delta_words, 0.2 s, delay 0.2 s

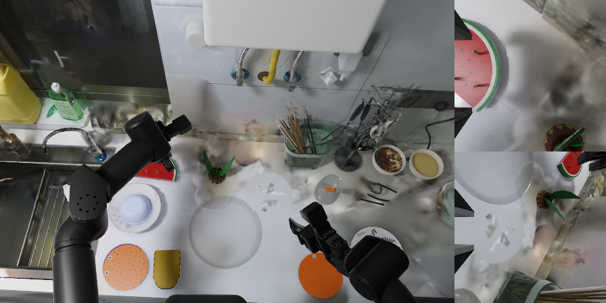R 232 1070 322, -33 69 64, 83 -10 54, 32. L -186 1171 556, 10 99 7, 56 0 -83, 74. Camera 1252, 2 89 45, 100 -2 0

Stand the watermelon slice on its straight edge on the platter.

R left 11 down 3 near 13 tipnear 3 cw 1 tipleft 4 open 1 L right 0 close 1
